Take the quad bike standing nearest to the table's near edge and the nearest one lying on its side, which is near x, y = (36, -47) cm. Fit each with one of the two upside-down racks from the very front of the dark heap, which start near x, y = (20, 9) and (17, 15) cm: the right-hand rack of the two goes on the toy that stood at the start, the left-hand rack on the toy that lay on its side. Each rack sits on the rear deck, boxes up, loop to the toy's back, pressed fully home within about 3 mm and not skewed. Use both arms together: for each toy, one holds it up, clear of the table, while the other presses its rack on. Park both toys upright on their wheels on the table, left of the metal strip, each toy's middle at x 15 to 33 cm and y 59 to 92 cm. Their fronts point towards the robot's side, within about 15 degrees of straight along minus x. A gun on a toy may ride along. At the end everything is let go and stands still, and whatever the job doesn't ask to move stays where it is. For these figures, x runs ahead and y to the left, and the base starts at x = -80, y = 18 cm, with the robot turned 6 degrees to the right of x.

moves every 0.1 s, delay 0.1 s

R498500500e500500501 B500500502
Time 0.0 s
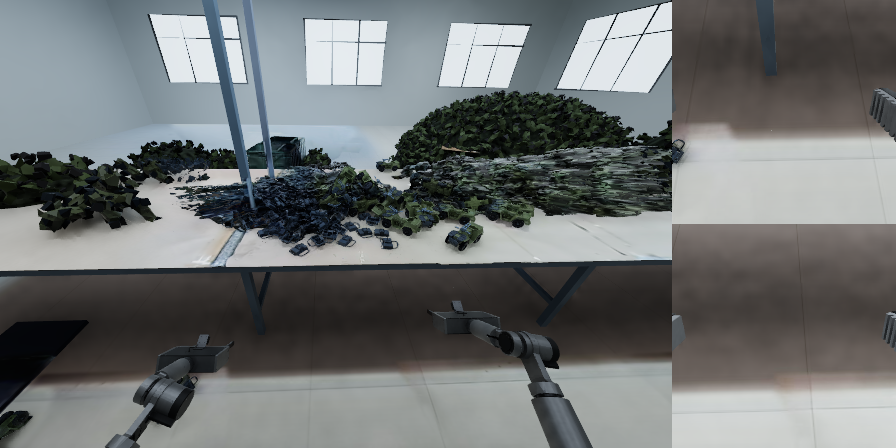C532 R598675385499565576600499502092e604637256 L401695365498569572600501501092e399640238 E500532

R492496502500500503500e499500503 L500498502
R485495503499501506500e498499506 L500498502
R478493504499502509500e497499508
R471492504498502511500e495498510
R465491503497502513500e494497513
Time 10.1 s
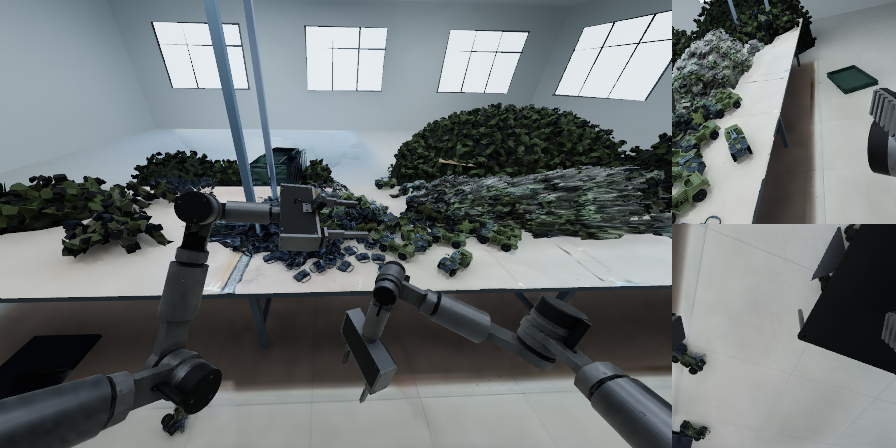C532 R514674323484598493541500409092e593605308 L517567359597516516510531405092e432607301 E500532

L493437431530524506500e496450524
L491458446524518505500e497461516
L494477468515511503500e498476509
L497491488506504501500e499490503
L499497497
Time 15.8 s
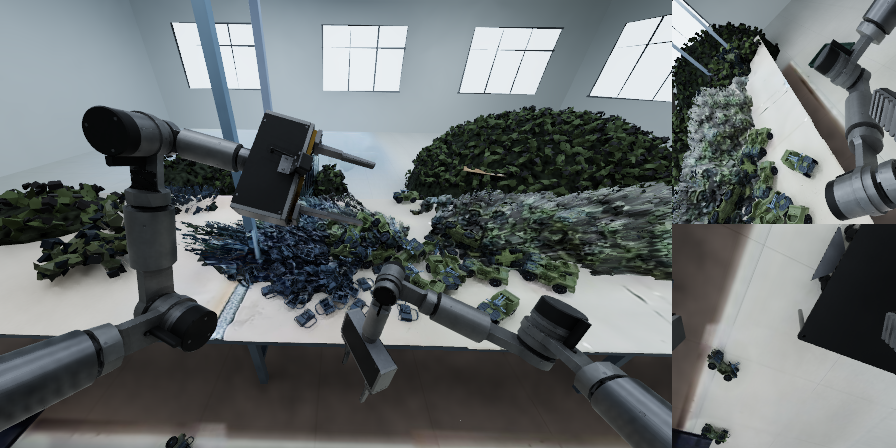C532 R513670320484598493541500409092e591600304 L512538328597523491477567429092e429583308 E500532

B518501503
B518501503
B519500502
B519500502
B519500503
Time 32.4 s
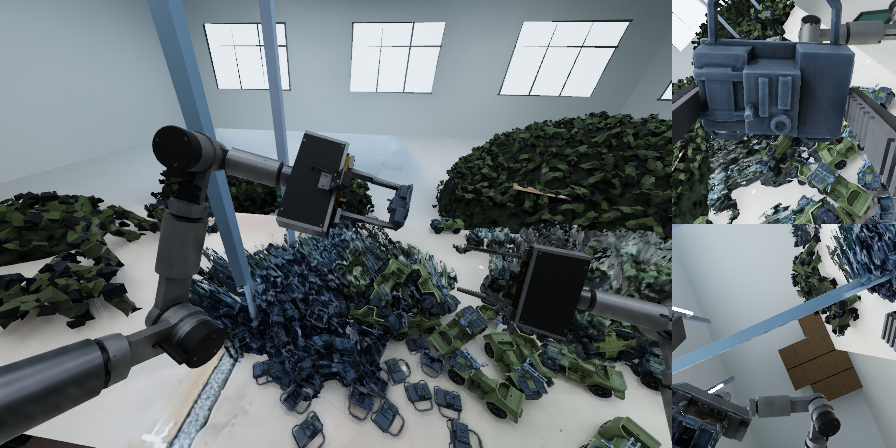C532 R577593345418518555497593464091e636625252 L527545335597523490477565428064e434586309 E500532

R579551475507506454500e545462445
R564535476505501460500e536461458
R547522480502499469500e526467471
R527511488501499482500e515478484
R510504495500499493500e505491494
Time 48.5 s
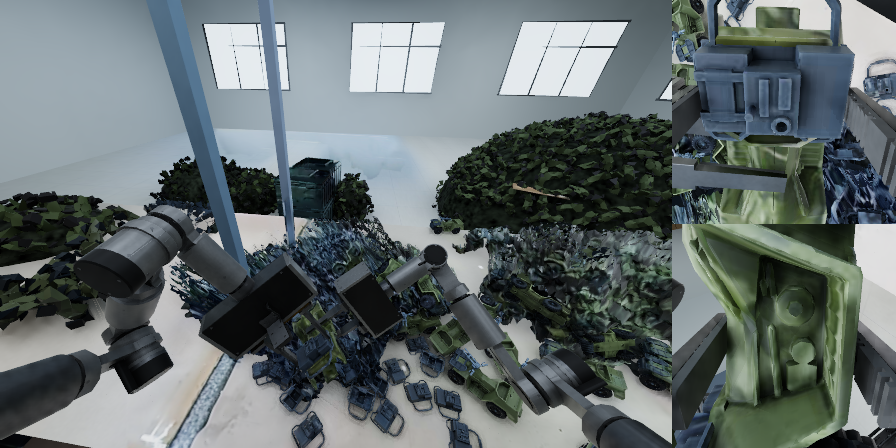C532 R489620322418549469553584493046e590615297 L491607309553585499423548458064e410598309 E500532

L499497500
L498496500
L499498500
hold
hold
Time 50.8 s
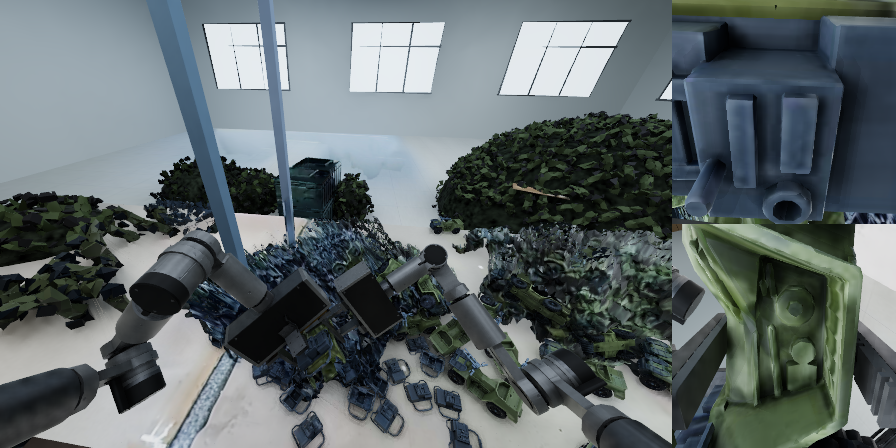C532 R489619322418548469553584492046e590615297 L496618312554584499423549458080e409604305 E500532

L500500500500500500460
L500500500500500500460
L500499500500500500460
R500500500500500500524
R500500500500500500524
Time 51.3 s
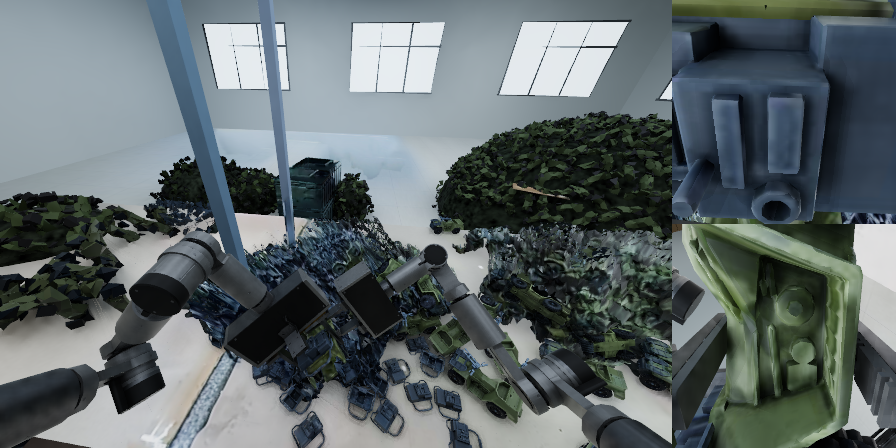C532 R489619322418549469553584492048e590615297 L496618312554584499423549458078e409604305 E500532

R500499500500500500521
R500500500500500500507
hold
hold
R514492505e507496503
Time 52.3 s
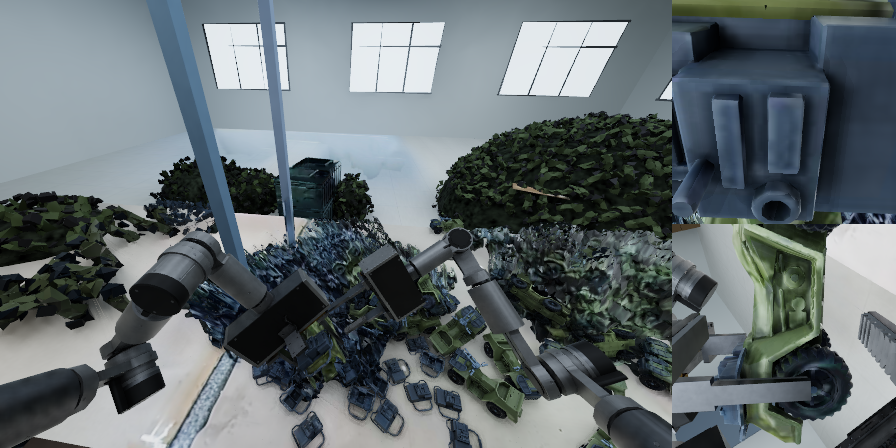C532 R502611327418548470552585492070e596611301 L496618312554584499423549458078e408604305 E500532

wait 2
L497503503499498501490e497499500
L489513512495493504490e490498501
L476527523491485508490e479496502
L462538534487476512490e469493502
L447546542484468514490e462490501
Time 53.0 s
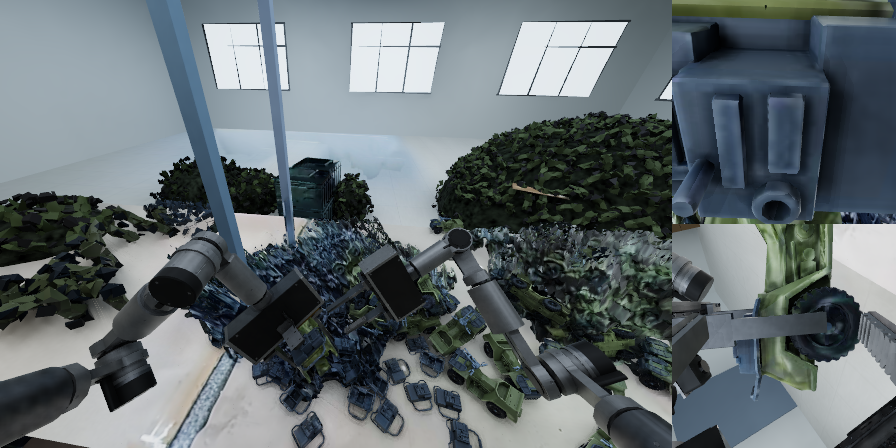C532 R502611327418548470552585492070e596611301 L489626319547588498428537441078e402603305 E500532

L431550548482462515490e455488499
L413552551482456516490e450484497
L397549550483450517490e447479494
L382544546484446516490e446476490
L371535540486443515490e447474486
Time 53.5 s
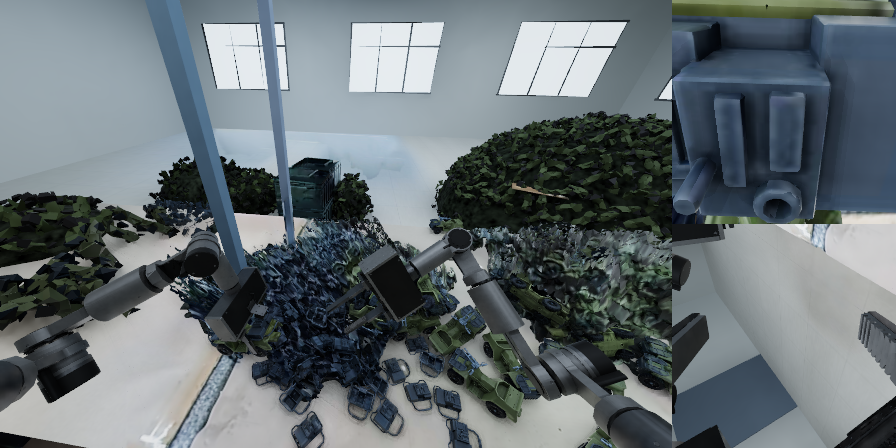C532 R502611327418548470552585492070e596611301 L446653343522597495492497400078e378595304 E500532

L364526530489442514490e450472483
L362516520492442513490e453471480
L365507509494445512490e458471478
L375499499497449510490e464472478
L390494492499455509490e469475478
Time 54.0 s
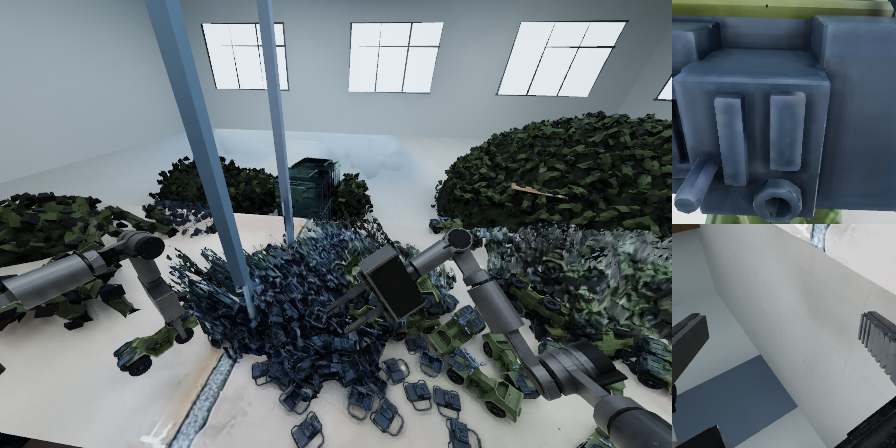C532 R502611327418548470552585492070e596611301 L375664354505599491584491446078e354581294 E500532

L408491488500463507490e477479481
L433491489501473505490e484484486
L461494492500485503490e491491492
L486497497500494501490e498496498
L498499500
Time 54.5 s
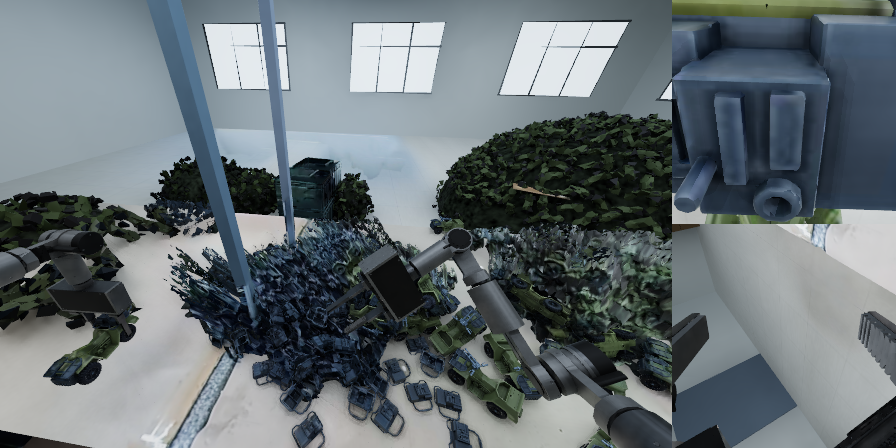C532 R502611327418548470552585492070e596611301 L338660349499600492600500495078e344573287 E500532

hold
hold
hold
L501515502e504507503
L501550504e513523509
L501575500e521535511
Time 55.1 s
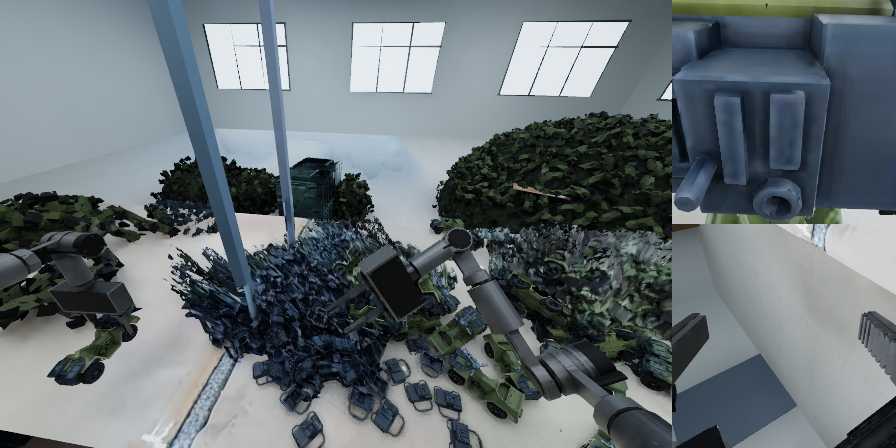C532 R502611327418548470552585492070e596611301 L338666351499600494600500496078e345575287 E500532

L501564495e517530508
L501530495e508513503
L501505499
hold
hold
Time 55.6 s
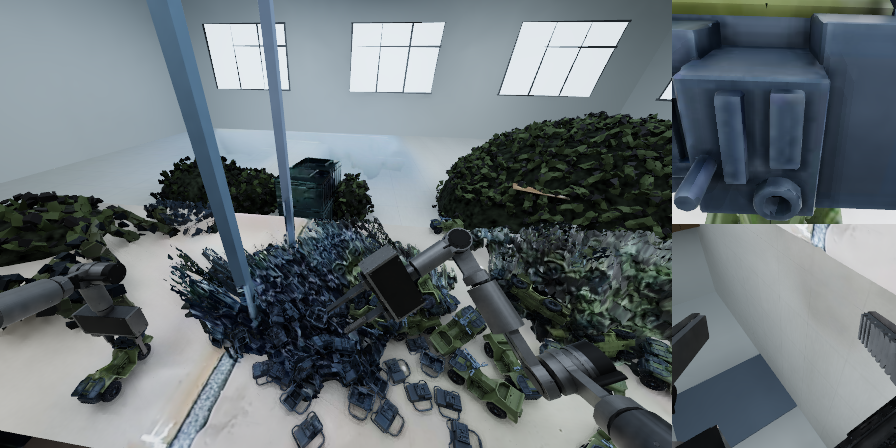C532 R502611327418548470552585492070e596611301 L339686349500600492600500495078e351585290 E500532

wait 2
L500502500
L500503500
L500503500
L500504500
L500504501
L500504500e504508500
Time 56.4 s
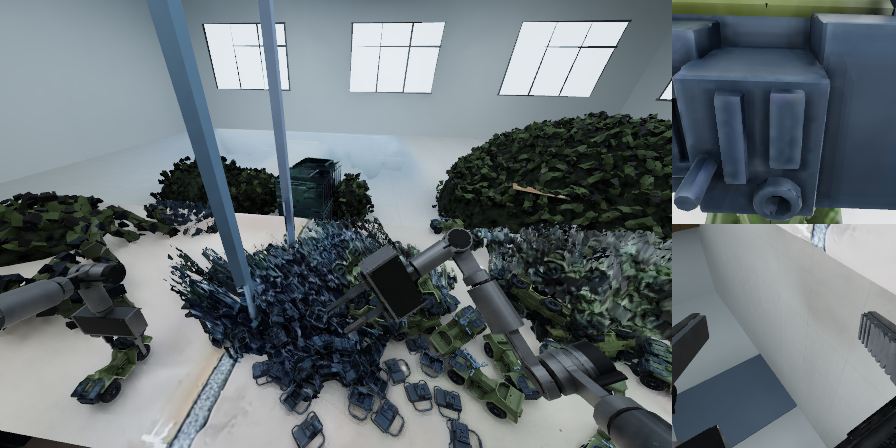C532 R502611327418548470552585492070e596611301 L338687349499600493600500495078e352585291 E500532

L500503500e504508499
L500504499
L501504500
L500504500500501500490
hold
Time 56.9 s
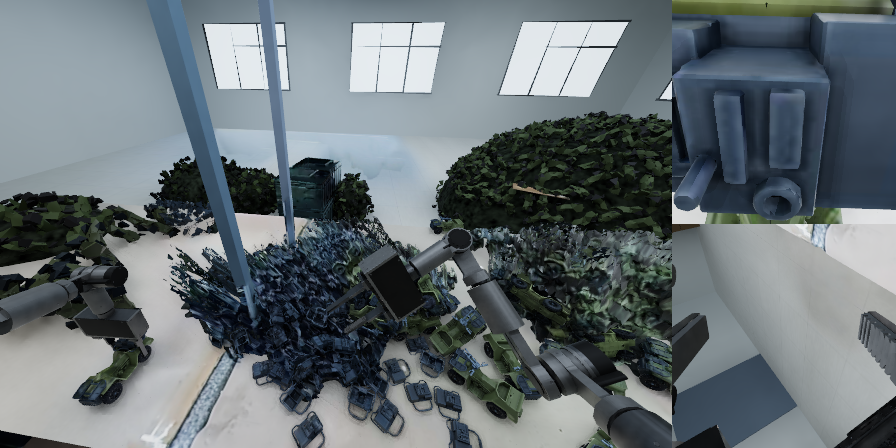C532 R502611327418548470552585492070e596611301 L338689349499600492600500495078e353588291 E500532

hold
hold
hold
L500499500500500500515
L500499500500500500515
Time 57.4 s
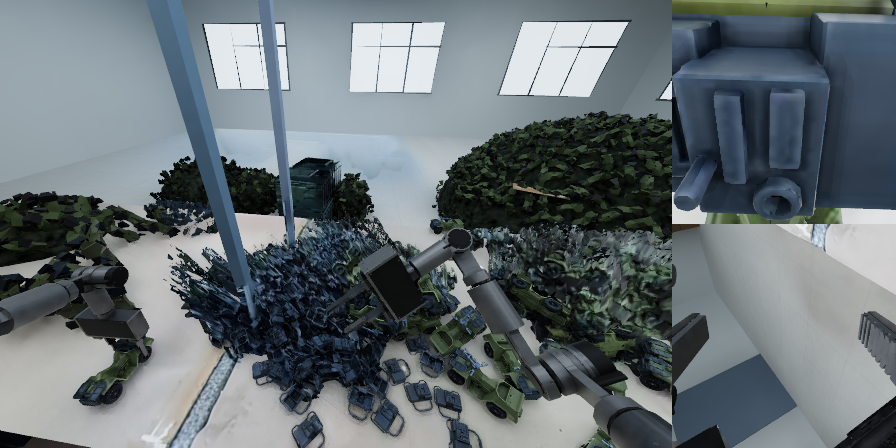C532 R502611327418548470552585492070e596611301 L338690349499600493600500494079e353588291 E500532

L499499500500500500512
hold
hold
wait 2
L501485502e495494498
L502452503500499499500e484483492
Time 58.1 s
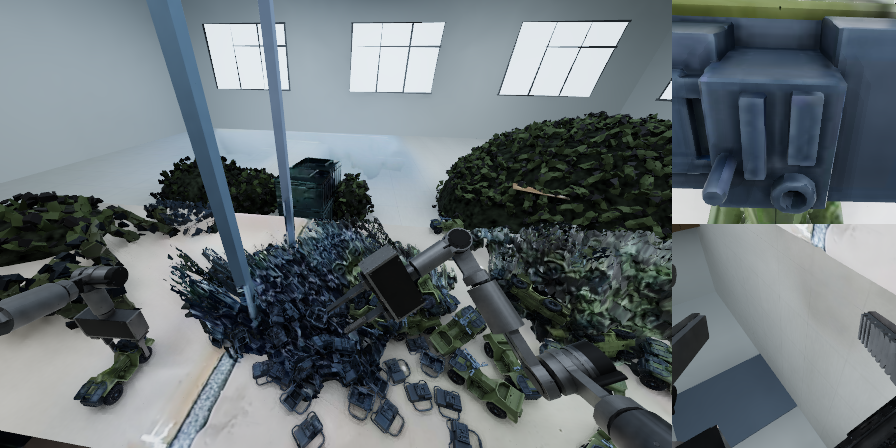C532 R502611327418548470552585492070e596611301 L339689349499600492600500494092e353587291 E500532

L500427500e477474486
L496437497500500501500e481478487
L497471498e492490494
L499494499
hold
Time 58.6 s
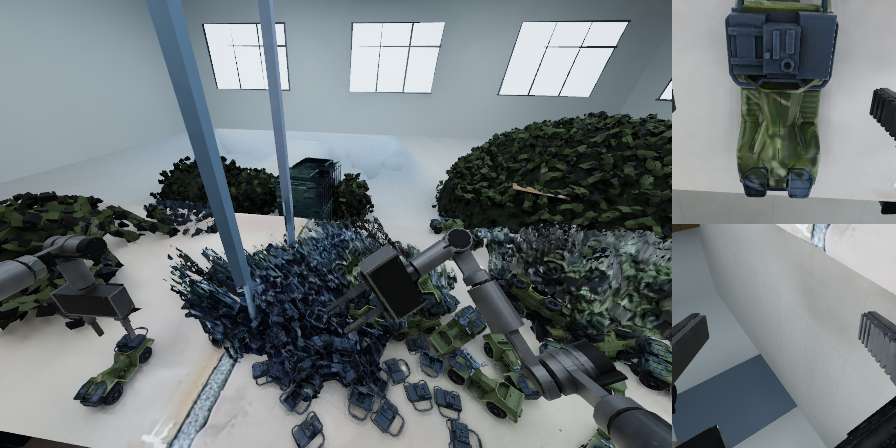C532 R502611327418548470552585492070e596611301 L338665350499600493600500495092e346579287 E500532

hold
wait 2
R500504499500500498500e499500500
R499516497499501493500e497501499
R498533494499502488500e493503497
R499547491499502482500e490505496
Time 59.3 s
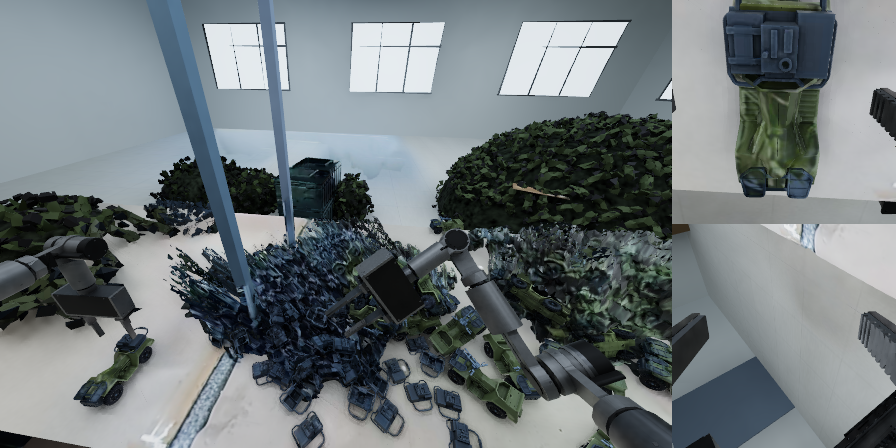C532 R501616326421553470558581491070e595611300 L338665349499600493600500495092e346579286 E500532

R503557490499503477500e487506495
R507562490500505475500e485507494
R511563491501506473500e484508492
R516561493503507472500e482507492
R520554496505508472500e482507491
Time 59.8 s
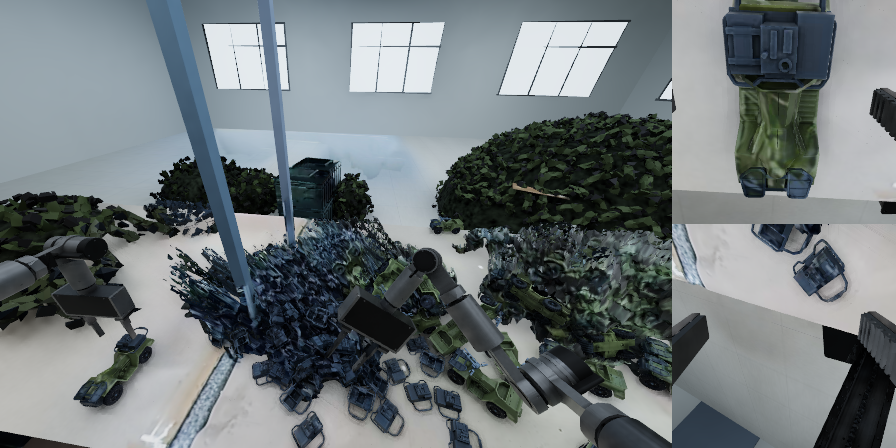C532 R505648322449583476586548484070e588615297 L338665349499600493600500495092e346579286 E500532

R522546499507509473500e482507491
R522537502508510476500e483506491
R522529503509510479500e486506491
R519520504509509482500e487505492
R515513504509507486500e489504493
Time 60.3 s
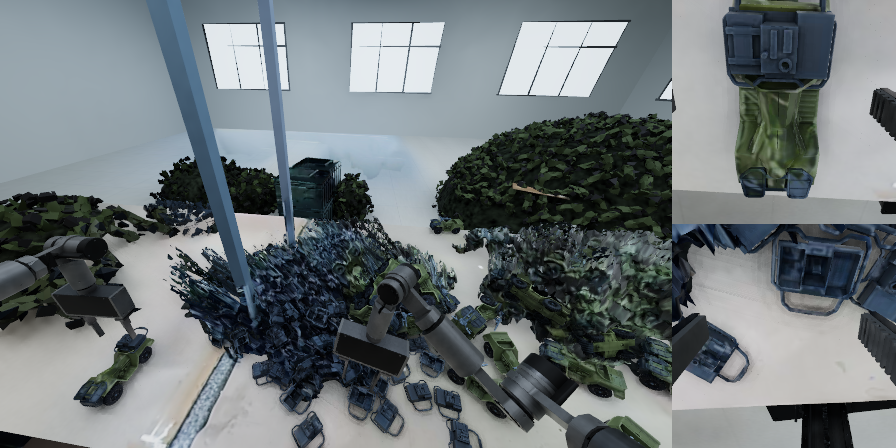C532 R517669322489599494595509470070e580618293 L338665349499600493600500495092e346579286 E500532

R511507504507505490500e492503495
R506503502504503495500e495501497
R502501501e498500499
hold
hold
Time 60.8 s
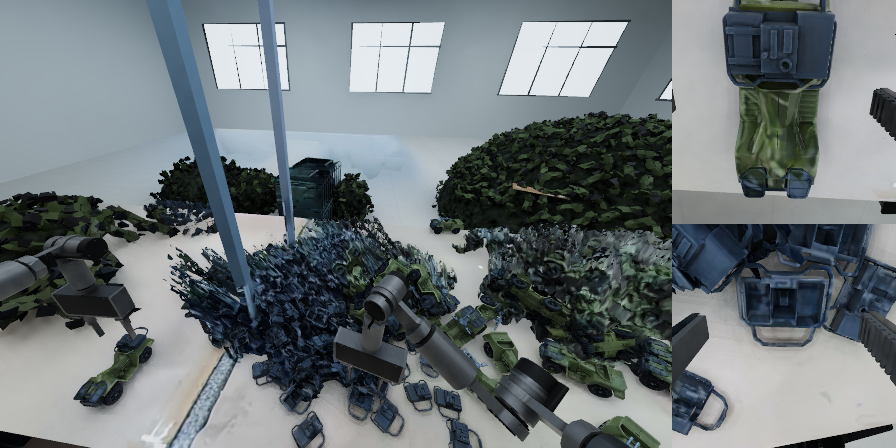C532 R521672324501600503594500465070e577620290 L338665349499600493600500495092e346579286 E500532

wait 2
R499516497503501497500e498505493
R498545492508503494500e497517478
R496549488509503494500e497519475
R498524492504501497500e498509486
R499504498
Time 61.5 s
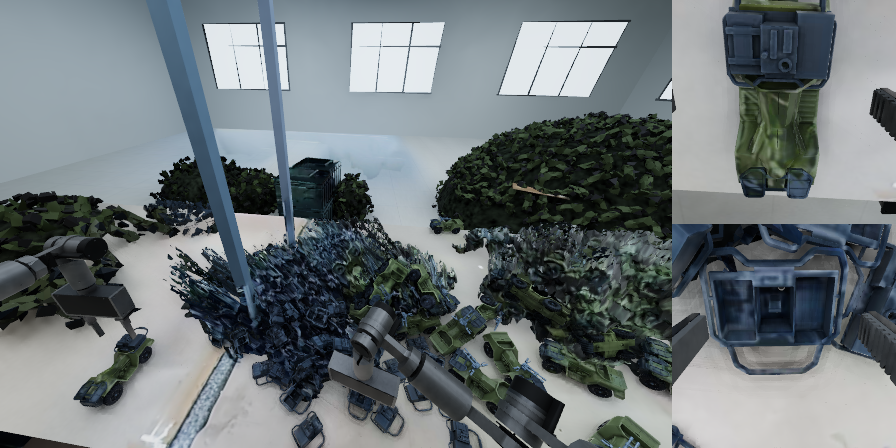C532 R520686320508599512592497461070e576625284 L338665349499600493600500495092e346579286 E500532

hold
hold
hold
R500502501500500500511
R500504501500500501511
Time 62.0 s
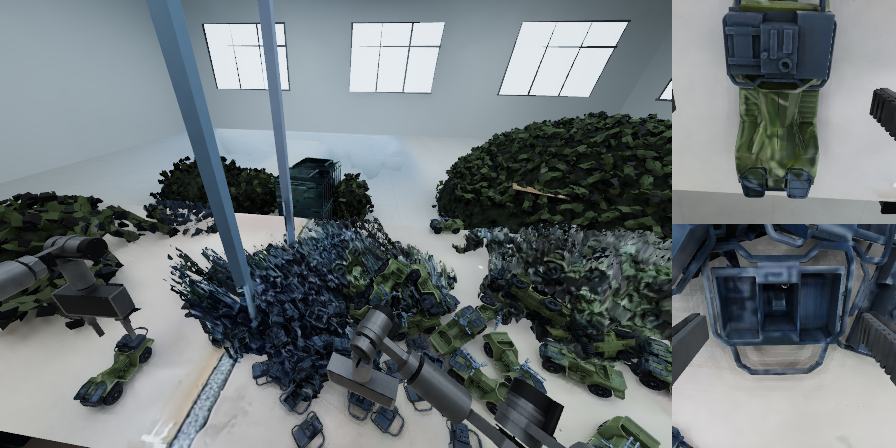C532 R520687320508599512592497461073e576625283 L338665349499600493600500495092e346579286 E500532

R500504501500500501505
R500504501
R500504501
R500502501
R500502501
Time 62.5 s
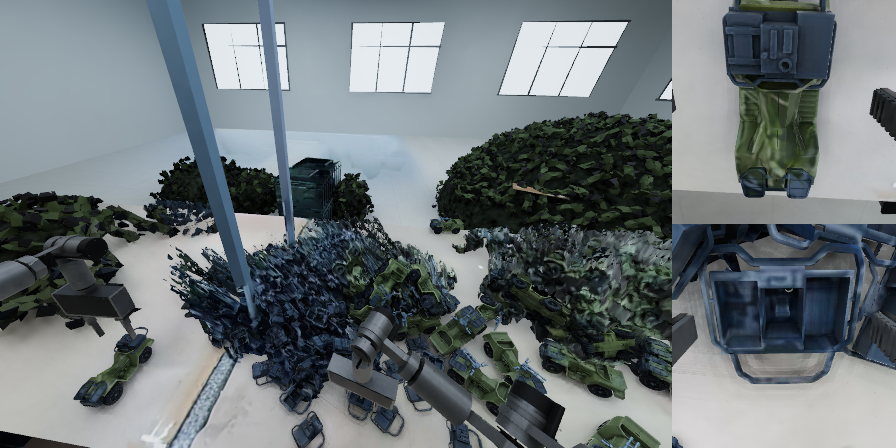C532 R520689321507599512592498461081e576626283 L338665349499600493600500495092e346579286 E500532

R500503501499500500500
R500504501
R500504501
R500504501
R500502501
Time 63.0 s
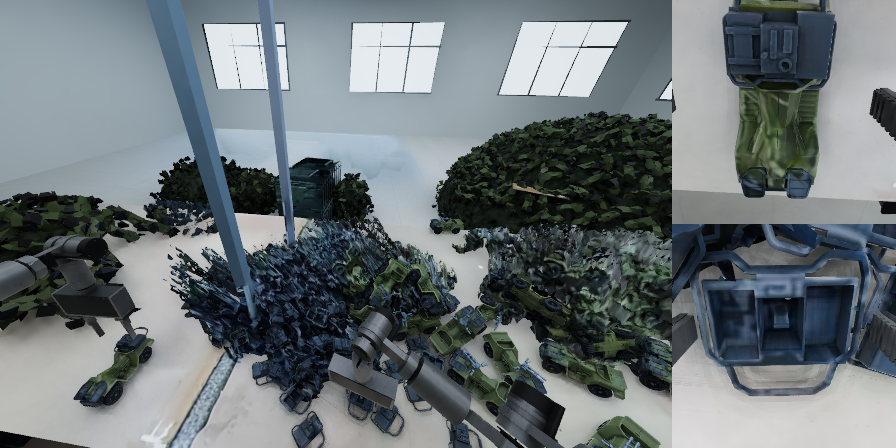C532 R520691322507599512592498461081e576626283 L338665349499600493600500495092e346579286 E500532

hold
hold
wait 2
R500499500500500501460
R500500500500500501460
R500500500500500500460
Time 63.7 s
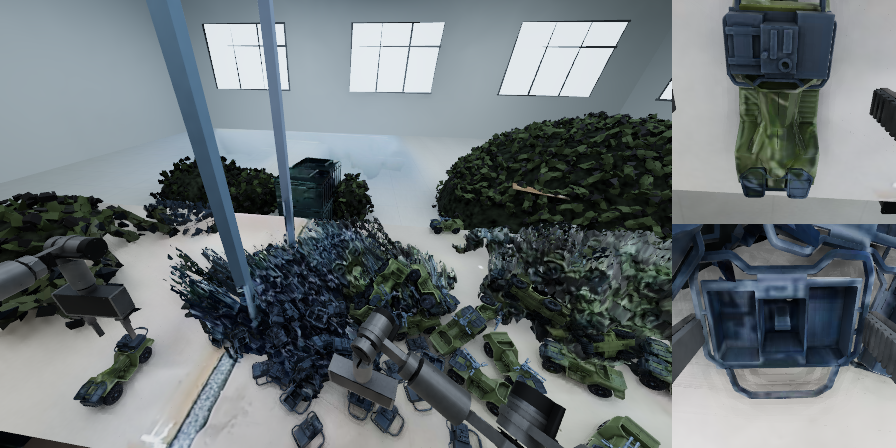C532 R520691322507599512592498461068e576626283 L338665349499600493600500495092e346579286 E500532

R500499500500500500460
R500499500500500500460
R500500500500500500460
R498482501e499493508
R496443502499501501490e497479526
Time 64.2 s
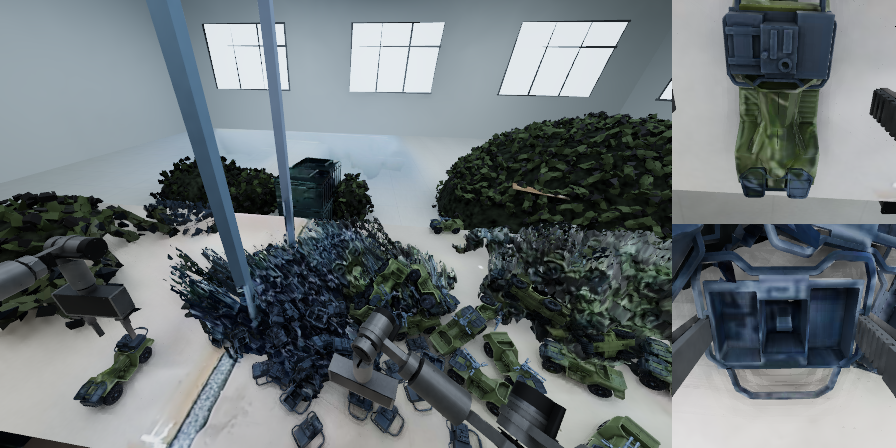C532 R520690322507599512592498461065e576625284 L338665349499600493600500495092e346579286 E500532

R499417501e496468537
R503431500501499499490e497472529
R503470500e499486513
R501494500
hold
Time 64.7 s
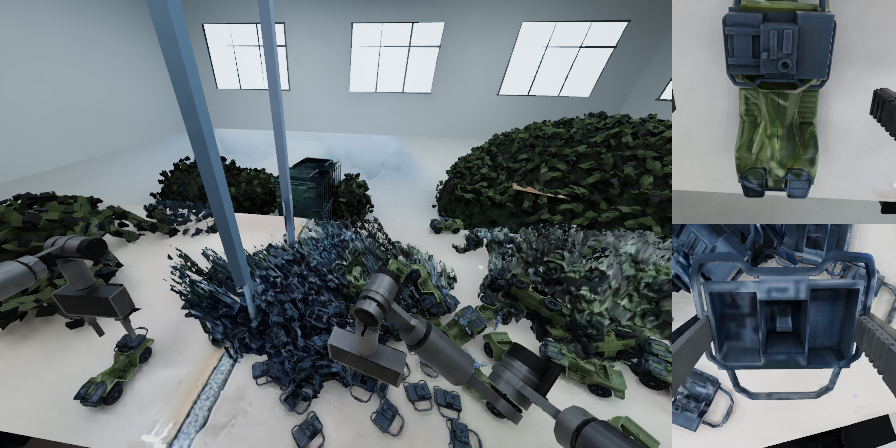C532 R520664322507599512592498461065e575615295 L338665349499600493600500495092e346580286 E500532

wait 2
L504499503501501499500e500500499
L518500509503505496500e500503499
L537500516506510492500e501506498
L556498521510514488500e501509496
L572494524513518484500e501512495
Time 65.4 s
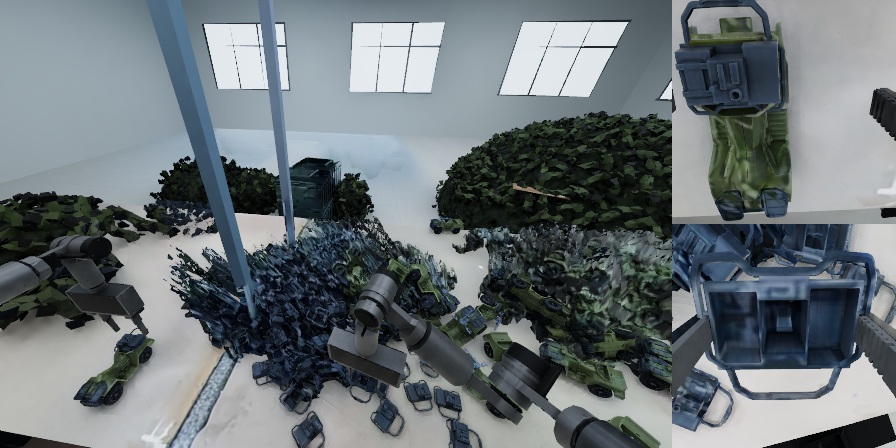C532 R520664322507599512592498461065e575615295 L350665354507600499598493484092e346581286 E500532

L586486523515521481500e503515496
L597476520517523480500e504517495
L603465513519524478500e504518494
L606452505521524477500e503519491
L604440495523524476500e503520490
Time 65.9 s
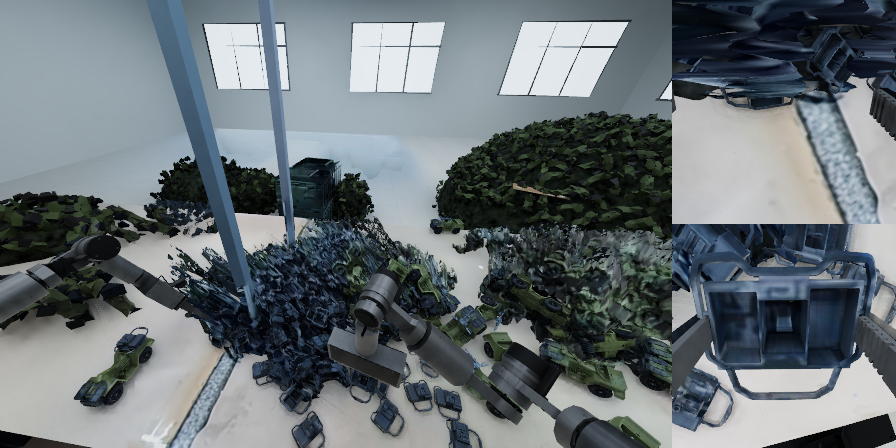C532 R520664322507599512592498461065e575615295 L399653365546587518576472441092e347590283 E500532

L598431483525523476500e503521488
L588424472525521476500e503521486
L577419462524520477500e504519487
L564419455524518478500e504518487
L552422450523516480500e504517486
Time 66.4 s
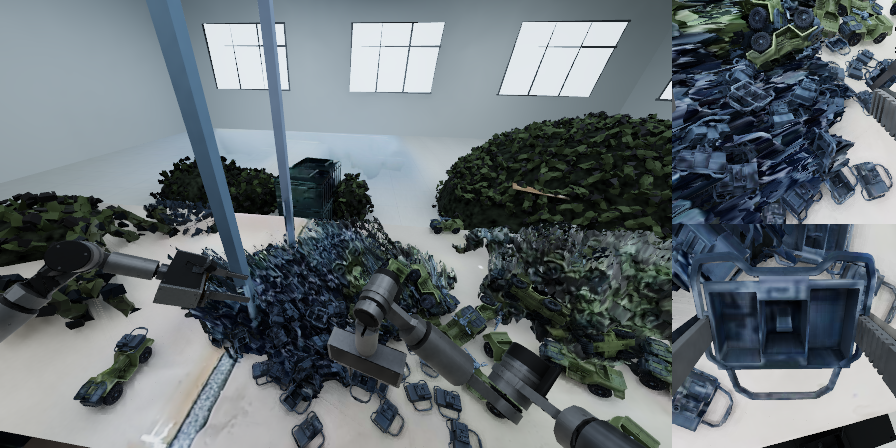C532 R520664322507599512592498461065e575615295 L446613353585547523533485407092e349600277 E500532

L540428447520513482500e504515487
L530436448518511484500e503513487
L521447453516509486500e503511489
L514458460513507489500e503509491
L509470469509505492500e502506493
